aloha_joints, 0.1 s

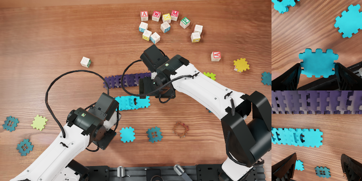R joints 37 106 74 -48 -10 35, 281 -8 85, 1 23 -97, 4 -97 -23, 76. L joints -32 67 36 -59 -2 6, 138 175 78, 2 3 -100, -59 -80 -3, 52. Camera 34 33 887, 31 2 -95, -2 -100 -3
[-0.552, 1.170, 0.623, -1.027, -0.034, 0.100, 0.54, 0.638, 1.857, 1.288, -0.845, -0.180, 0.605, 0.79]

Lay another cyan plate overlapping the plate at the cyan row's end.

[-0.669, 1.364, 0.818, -1.041, -0.097, -0.243, 0.50, 0.527, 1.770, 1.221, -0.883, -0.179, 0.498, 0.80]
